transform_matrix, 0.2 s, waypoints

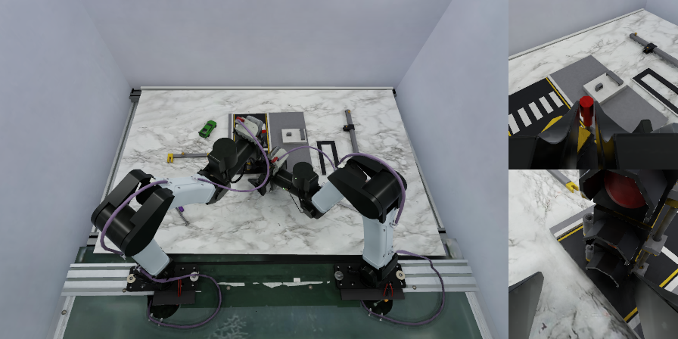R 337 19 45, 60 78 -15, 79 -61 1, 85. L 389 7 187, 82 -58 2, -58 -82 1, 13. Camera -108 40 840, 49 -1 -87, -1 -100 0
right matrix: 0.083 0.794 0.602 0.337 0.130 -0.607 0.784 0.019 0.988 0.013 -0.153 0.045; gripper: 0.085
left matrix: -0.005 -0.578 0.816 0.389 0.020 -0.816 -0.578 0.007 1.000 0.014 0.016 0.187; gripper: 0.013

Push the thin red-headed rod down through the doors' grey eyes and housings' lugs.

right matrix: 0.083 0.794 0.603 0.331 0.128 -0.608 0.783 0.011 0.988 0.012 -0.151 0.046; gripper: 0.086
left matrix: -0.001 -0.576 0.818 0.390 0.013 -0.818 -0.576 0.008 1.000 0.010 0.008 0.187; gripper: 0.000
